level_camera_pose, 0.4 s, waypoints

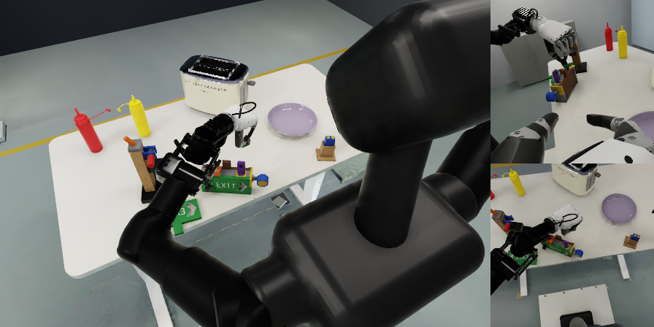R 301 588 779, -94 18 -31, -26 23 94, 29, tips -21 116 185, -22 167 203, -34 117 152, -55 123 145, -76 129 139. L 6 638 650, 22 97 10, 50 -20 84, 15, tips 21 137 171, 23 188 182, 30 145 130, 52 150 125, 74 154 119. Camera 811, 0 75 66, 100 0 0
R575647445406518469474523594029t500500500i500500500m500500500r500500500l500500500 L501660412522597510550480584015t500500500i500500500m500500500r500500500l500500500

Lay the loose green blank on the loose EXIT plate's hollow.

R575647445406518469474523594036t500501500 L486661390524596514533479592000
